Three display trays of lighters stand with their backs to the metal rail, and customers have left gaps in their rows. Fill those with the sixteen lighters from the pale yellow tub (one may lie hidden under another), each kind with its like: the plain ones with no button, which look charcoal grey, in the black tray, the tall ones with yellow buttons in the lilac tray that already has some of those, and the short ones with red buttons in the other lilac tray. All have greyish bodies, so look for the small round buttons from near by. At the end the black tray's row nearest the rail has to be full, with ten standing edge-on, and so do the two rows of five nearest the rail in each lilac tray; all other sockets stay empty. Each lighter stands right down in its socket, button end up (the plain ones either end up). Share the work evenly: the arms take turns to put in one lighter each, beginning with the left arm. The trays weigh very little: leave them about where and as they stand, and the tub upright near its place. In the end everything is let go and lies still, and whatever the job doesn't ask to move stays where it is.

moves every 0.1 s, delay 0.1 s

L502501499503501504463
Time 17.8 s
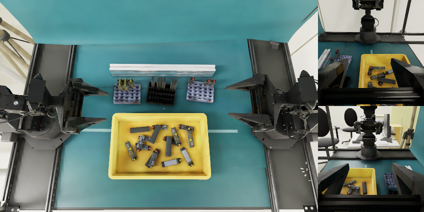C573 R547622294400493501501501600069 L464630292600503498498499400069

L504501497506501508463
L510506494508503512475
L514510491509504516493
L518517487510506518500
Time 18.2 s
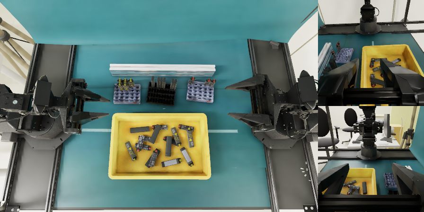C573 R547622294400493501501501600069 L466635292598519497496506400033

L519520485510507519500
L520522484509508519500
L520523483508508519500
L520524484507507518500
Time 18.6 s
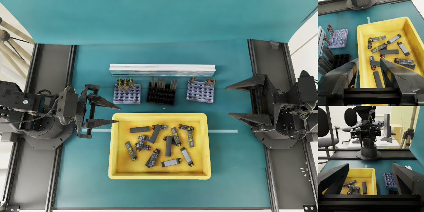C573 R547622294400493501501501600069 L472644288591541494487515402033

L520524483507508518500
L520524483508508518500
L520524483508508518500
L520525483509508518500
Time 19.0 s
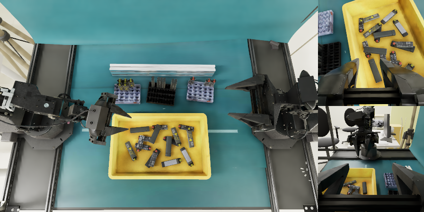C573 R547622294400493501501501600069 L478655284577563492475518405033

L520525484510508517500
L520524484511508517500
L519523484511508517500
L518521484511508516500
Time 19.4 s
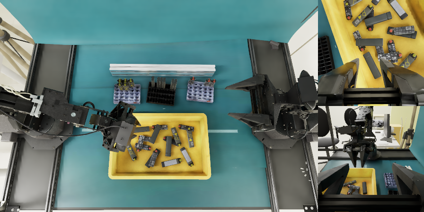C573 R547622294400493501501501600069 L484667280558581495462522410033

L517519486511508515500
L512509489507506509500
L510506490507505507500
L510505491508505507500
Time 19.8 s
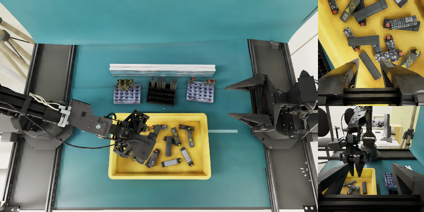C573 R547622294400493501501501600069 L489676277540592502451524416033

L510505490509506508500
L507499492513525505500
L505493494518546503500
L504490495520557502500
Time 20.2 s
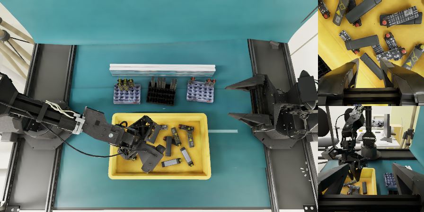C573 R547622294400493501501501600069 L491679276532595508432528432033

L504490495520558502500
L503490495520558501500
L503490495520559501500
L504494494515538504500
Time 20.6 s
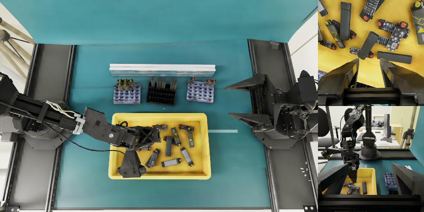C573 R547622294400493501501501600069 L492679276531595509405531507033

L503497494510517505500
L504498493507506506500
L504496493505504504500
L505496493507504505500
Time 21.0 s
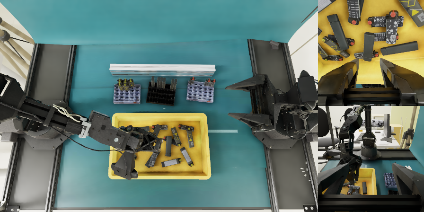C573 R547622294400493501501501600069 L492682276524596515407518533033

L505497493510505507500
L503496493508504505500
L502494493509504505500
L502492495510504506500
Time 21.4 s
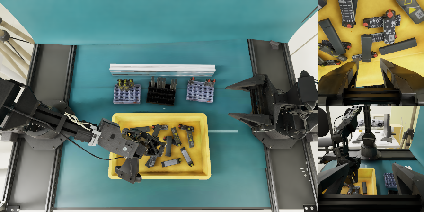C573 R547622294400493501501501600069 L493683275516596524407507537033

L502492495507503504500
L502490494503502501500
L502489495
L502489495
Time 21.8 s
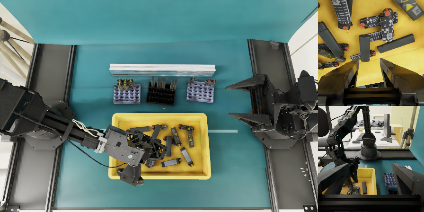C573 R547622294400493501501501600069 L493684275511595531408498539033

L503490495
L502490495499502498500
L502491495
L501492497
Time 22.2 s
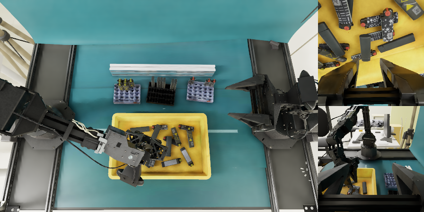C573 R547622294400493501501501600069 L493684275511595531408498540033

L501492498
L501494499
L500497500
hold
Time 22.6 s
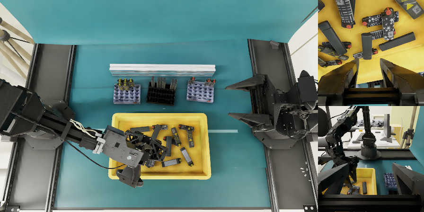C573 R547622294400493501501501600069 L493682274512595530409499541033

hold
hold
hold
L501509498503500499500
L502518496505500497500
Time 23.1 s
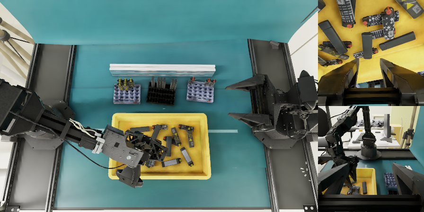C573 R547622294400493501501501600069 L494681274513594530409500541033

L501527496504500498500
L498533498503500501500
L497531502502499502500
L496528504502499502500
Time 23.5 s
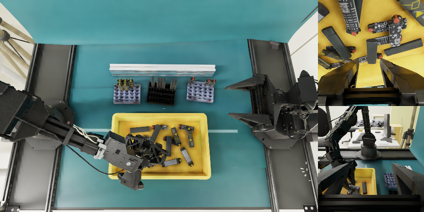C573 R547622294400493501501501600069 L495687272517593533409502541033

L496524503
L496521503501499503500
L496520503501500503500
L495519503
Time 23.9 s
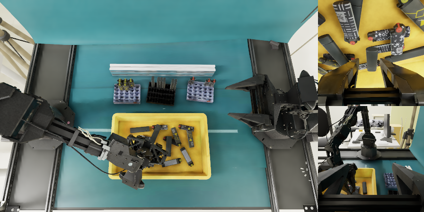C573 R547622294400493501501501600069 L495691272517593533409502541033

L495519503
L496519504
L495516504
L495513503
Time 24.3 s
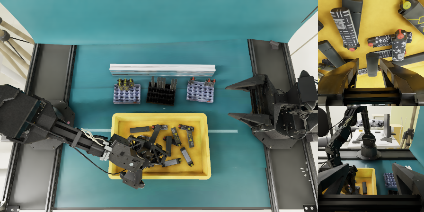C573 R547622294400493501501501600069 L495694272517593533409502542033

L495511504501498502500
L495511504
L495510504
L495510504501499502500
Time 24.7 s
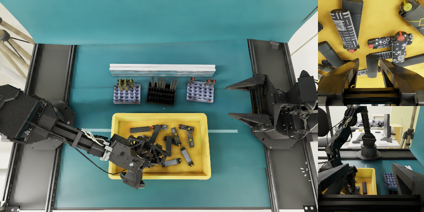C573 R547622294400493501501501600069 L495696272517593533409502541033

L497508503
L498505502
L499502501
hold
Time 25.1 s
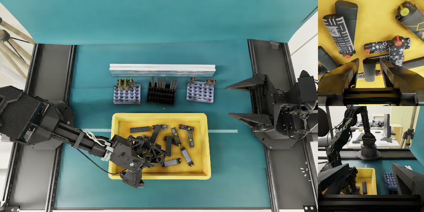C573 R547622294400493501501501600069 L494697273515593534409500541033

hold
hold
L500500501500500501475
L500500500501500500475
L500500500500500500486
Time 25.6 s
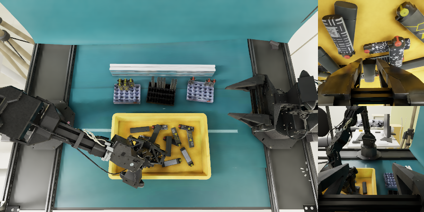C573 R547622294400493501501501600069 L494697273515593534409500541021

L500500499500500500489
L500500500500500500489
L500500500500500500489
hold
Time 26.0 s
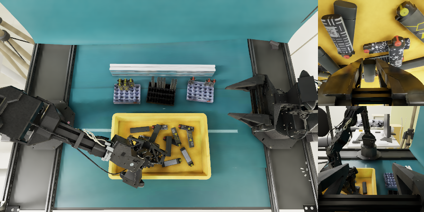C573 R547622294400493501501501600069 L494697273515593534409500541020

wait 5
L500492500
L500484500
L501464500
L504446500
L505431502499500497490
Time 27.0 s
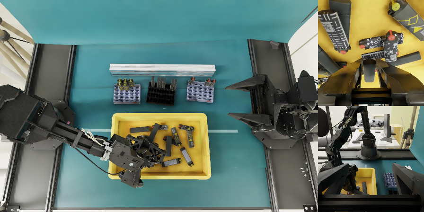C573 R547622294400493501501501600069 L493690274512593535409497541020

L504426505499500497490
L503424510499500497490
L502425515498499497490
L502429519494494496490
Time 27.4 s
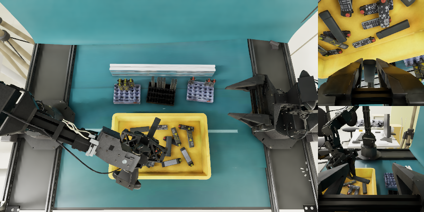C573 R547622294400493501501501600069 L493668276513593535409497542020

L501433520489488494490
L500440523486484493490
L500444523485483492490
L500449524485483492490
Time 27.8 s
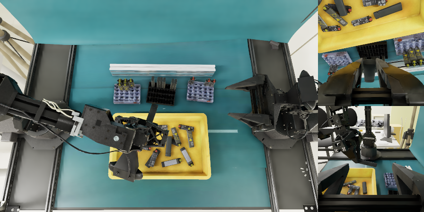C573 R547622294400493501501501600069 L492649283512596524404506526020

L500453524484483492490
L500459526484482492490
L500463526484482492490
L500468526485482491490
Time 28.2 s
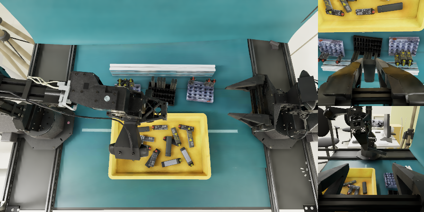C573 R547622294400493501501501600069 L491637292515598510401515503020

L500471525485482491490
L501475524485482491490
L502479524484482492490
L502484524484482492490
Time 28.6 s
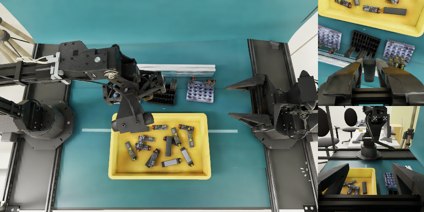C573 R547622294400493501501501600069 L491632299520598498404519481020

L502487524485482491490
L503492522485482491490
L502498521485482492490
L502503519484482493490
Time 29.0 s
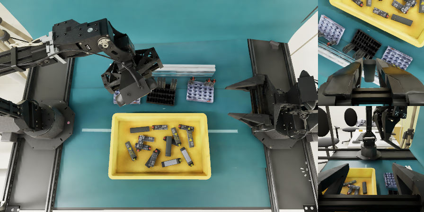C573 R547622294400493501501501600069 L491631308530595487412521458020

L502505518484482493490
L503508517484482493490
L504510516485482493490
L505513515485482493490
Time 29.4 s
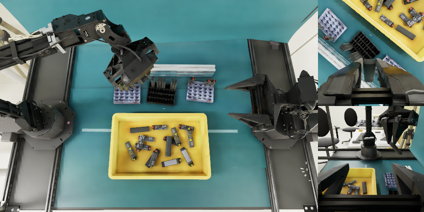C573 R547622294400493501501501600069 L492636315541588476427516434020

L505515514485482493490
L505517513484481492490
L505518511484481492490
L506518510485481492490
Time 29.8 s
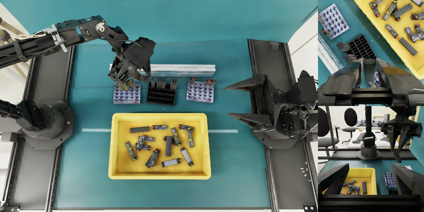C573 R547622294400493501501501600069 L493644319552580471443507418020

L506519509485481493490
L506519509485482493490
L506518507486483494490
L505514507489487495490
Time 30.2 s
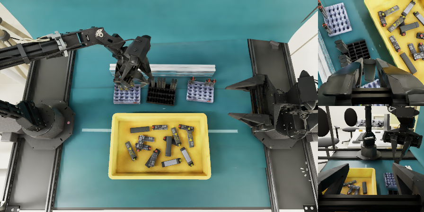C573 R547622294400493501501501600069 L494651321564571470462496408020

L505513505491489496490
L504513504491490497490
L503512505492491497490
L503510505493492497490
